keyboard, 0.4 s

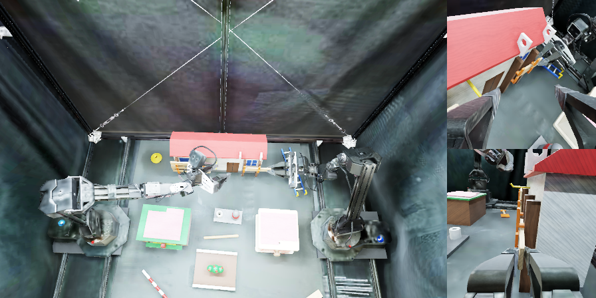R 212 1140 455, -100 0 4, 4 -7 100, 4. L 13 1026 406, 77 39 50, 63 -40 -66, 64. Camera 1238, 2 90 43, 100 -2 0

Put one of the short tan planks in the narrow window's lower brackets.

R> a4 x3
